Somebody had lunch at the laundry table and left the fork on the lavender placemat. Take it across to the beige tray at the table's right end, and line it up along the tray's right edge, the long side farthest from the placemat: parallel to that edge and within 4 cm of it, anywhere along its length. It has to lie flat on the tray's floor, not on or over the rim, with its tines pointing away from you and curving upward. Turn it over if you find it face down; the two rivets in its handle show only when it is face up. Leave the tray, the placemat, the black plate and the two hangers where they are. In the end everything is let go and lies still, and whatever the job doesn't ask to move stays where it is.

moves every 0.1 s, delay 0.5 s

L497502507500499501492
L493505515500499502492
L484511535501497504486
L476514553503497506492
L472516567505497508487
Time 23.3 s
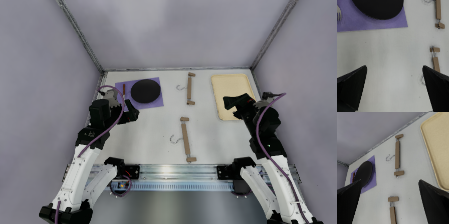C561 R571651348490517598577564497092 L449664341524552582593465495091

L472515573507499509492
L472512576510500510486
L471503579513500510491
L469498584515499510486
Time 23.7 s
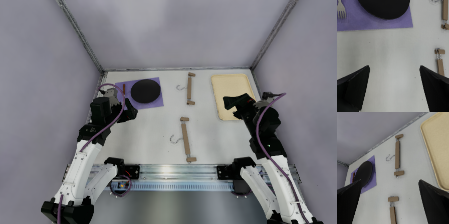C561 R571651348490517598577564497092 L443671350517558580595468503076

L468497586516499511491
L467501584515498511486
L465506581514497512491
L465512578513496513492
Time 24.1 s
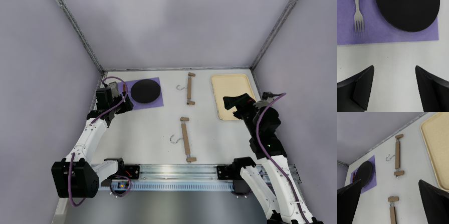C561 R571651348490517598577564497092 L434685368509564576597476508061

L465517575513495513500
L469520563512494513500
L473521552512494513500
L479510537512494512500
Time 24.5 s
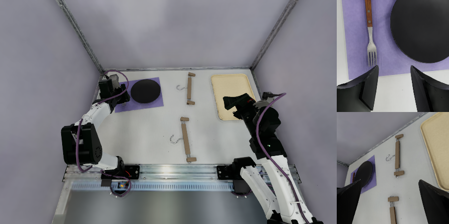C561 R571651348490517598577564497092 L427693387504562578598482509047

L484500528512495511500
L489486522511497509500
L491480518510498506500
L494482514508499505500
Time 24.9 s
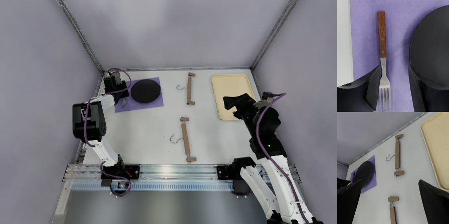C561 R571651348490517598577564497092 L420708403496561579599491512045

L496485512507499503500
L497486511506499503500
L498487510505500503500
L498489509504500502500
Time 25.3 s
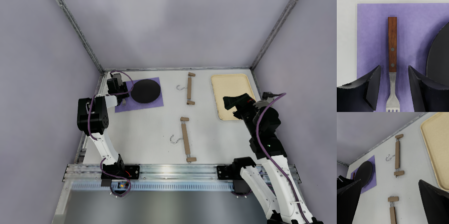C561 R571651348490517598577564497092 L416711407488556582599497516045

L499491507503500502500
L500494505
L501498502
hold
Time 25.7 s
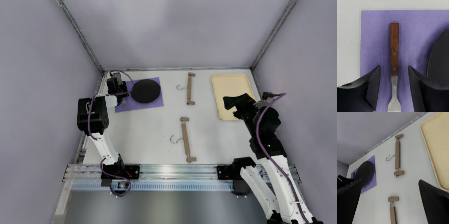C561 R571651348490517598577564497092 L416710408487554583599498516045

hold
hold
hold
R499502502501498498495 L501506497
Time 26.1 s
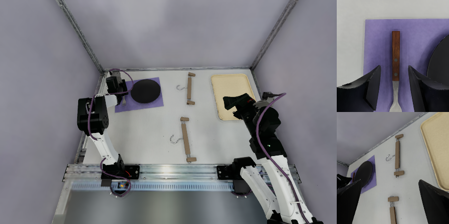C561 R571651348490517598577564497092 L415707410486551585599500516045

R499505505502495496495 L502511494
R496512511504489491491 L501520494500501499495
R495515516508483486494 L502530493499501499495
R490515520511477482491 L501535492498501499494
R486511521515472479494 L501534491
R482505522518470478491 L501523493
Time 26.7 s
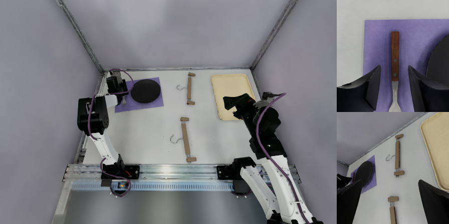C561 R571653348488518598577564498087 L416707411486550585599500516044

R481503521520468477495 L501518492
R481502520521468477491 L501518490497501499461
R481502519522469476494 L501518488496501499461
R481504518521469476491 L501518487495501499474
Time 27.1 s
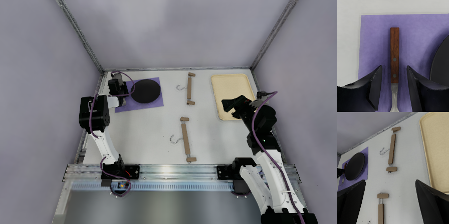C561 R571662353478521595583555508078 L416714411486551585599500516038

R481503518522469476495 L501517487495501499487
R482503519522470477492 L501517487495501499487
R483499521523470477494 L501517487495501499487
R482496522524470477491 L501507487494501499490
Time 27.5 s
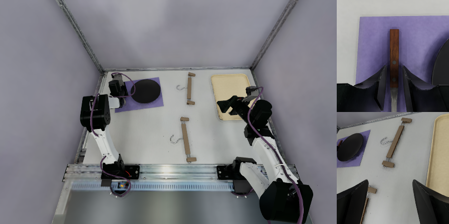C561 R566671361452520586585537538067 L416714412486547587599499516013

R481498521524470477494 L501496488494501499490
R479503519522470478491 L512476485494505500490
R475509514518469478494 L522456482495509501490
R472513511515469478500 L542448478498517503490
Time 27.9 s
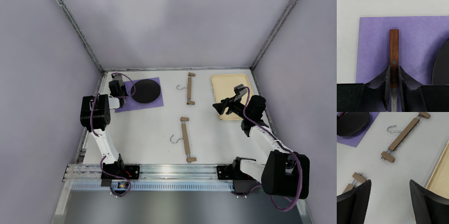C561 R562679364436523574577521560059 L416714412486546587599500516013

R472514509514470478500 L560442480504525505490
R471516505513470479500 L574448480508532506490
R470517502512470479500 L579459479509534506490
R472516499511470479500 L578466478509535506490
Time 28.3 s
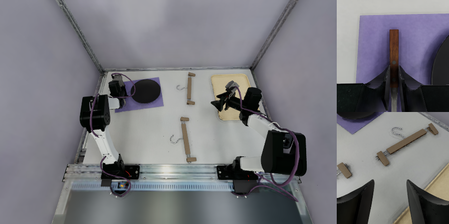C561 R557682372422526557557491582048 L418712408488552585599501513013

R474513496510470479500 L577466479511535506490
R481510494508475482500 L578463481513535506490
R488508491506480484500 L579461482514535506490
R494507490503487489500 L580462482515535505490
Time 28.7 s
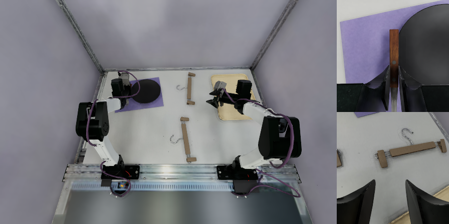C561 R549687376416538539529471591048 L438702401510550586599506485013

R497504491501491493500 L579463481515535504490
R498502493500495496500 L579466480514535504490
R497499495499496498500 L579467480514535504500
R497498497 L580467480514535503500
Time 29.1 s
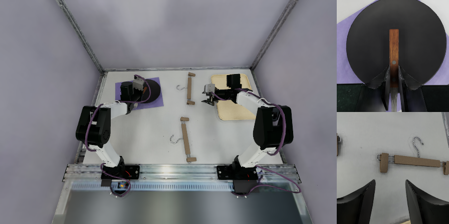C561 R543690377415547525505460592048 L458701394532549581590512457013

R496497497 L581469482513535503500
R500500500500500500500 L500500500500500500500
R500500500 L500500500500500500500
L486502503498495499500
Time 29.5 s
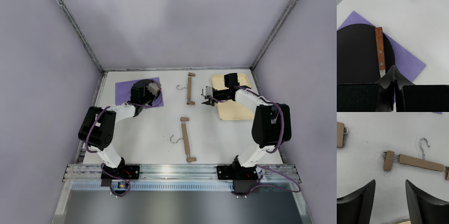C561 R543691375417552520497459591048 L484698386557546568566523429000

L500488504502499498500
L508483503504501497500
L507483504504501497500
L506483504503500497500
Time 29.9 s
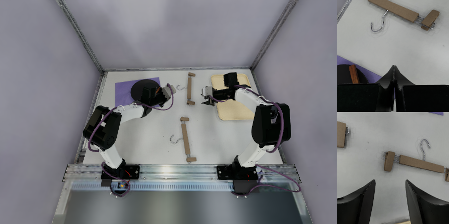C561 R543691375417552519495459591048 L492698383564547561556526421000

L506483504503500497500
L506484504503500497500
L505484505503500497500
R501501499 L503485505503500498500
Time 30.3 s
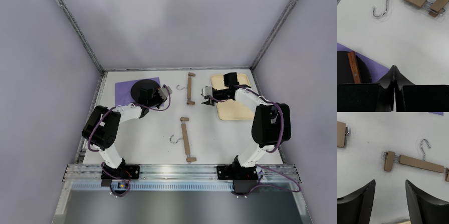C561 R543691375417552519495459591048 L492699382564547561556526421000

L502487504503500498500
L501491502
L500494500
L500496500
L500498500
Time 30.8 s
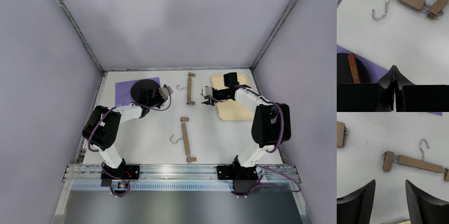C561 R543691375417552520496459591048 L493697383564546561556526421000

hold
hold
L500502499
L499502499
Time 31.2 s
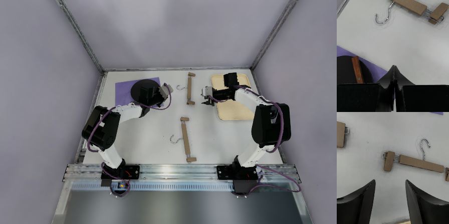C561 R543691375417552520496459591048 L493695384565544562556527422000

L495499502498498499517
L491496506497497498517
L478491516494492496523
L468485525491488494510
L456487533489485492514
L452493534486484491509
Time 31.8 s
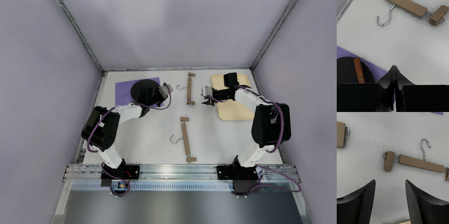C561 R543691375417552520496459591048 L493694384565543562556527422001

L460512525484484490510
L468528519481484490505
L483541508481487492500
L491545503482489493500
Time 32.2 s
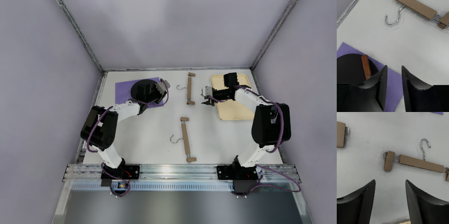C561 R543691375417552520496459591048 L486689391561541568565522427026

L495534500486493496500
L495524500491494498500
L495520501493496500500
L494519501494497501500
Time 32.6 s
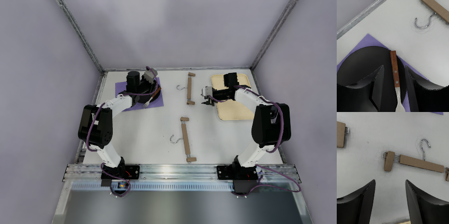C561 R543691375417552520496459591048 L475687400554541573578509438035

L494520501495497502500
L494519501495497502500
L495518501495498502500
L496512500496498502500
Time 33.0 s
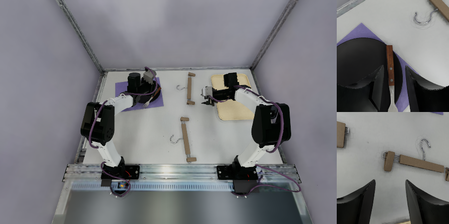C561 R543691375417552520496459591048 L475691399554544572580500441035

L496505500
L497499501
L498497501
L499498501
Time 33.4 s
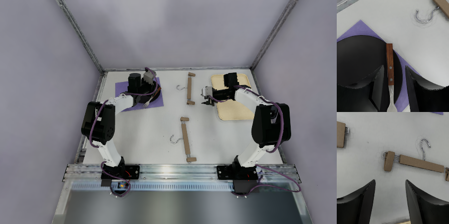C561 R543691375417552520496459591048 L474695399552547571581499442035

hold
hold
hold
hold
